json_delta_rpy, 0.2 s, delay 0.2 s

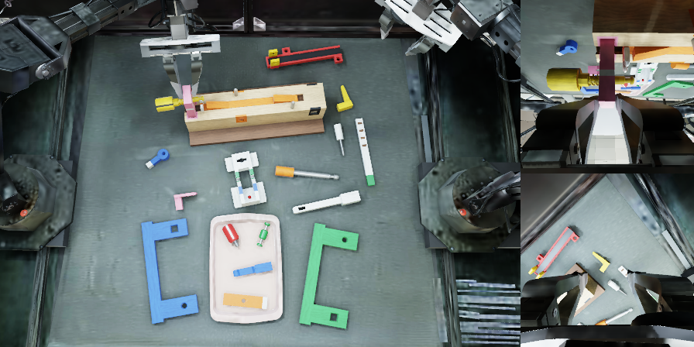R 274 -284 229, 9 3 -100, -61 -79 -8, 45. L 204 121 144, -73 -7 -68, 11 -99 -1, 16. Camera -180 -17 993, 25 -1 -97, 1 -100 1

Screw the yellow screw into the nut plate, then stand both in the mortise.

{"right": {"grip": 0.74}, "left": {"position": {"x": 0.0, "y": 0.0, "z": -5.4}, "grip": 0.00}}
